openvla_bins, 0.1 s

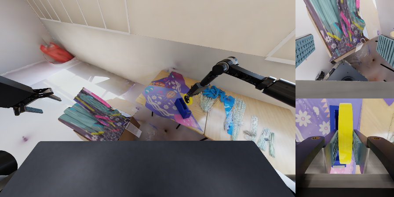R 377 -16 749, 2 40 92, 96 -26 9, 20. L -504 37 434, 3 37 93, 74 -63 23, 84. Base. Camera 786, 0 -64 -77

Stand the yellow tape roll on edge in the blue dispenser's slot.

125 129 130 125 124 134 14 128 128 128 128 128 128 255 128 128 128
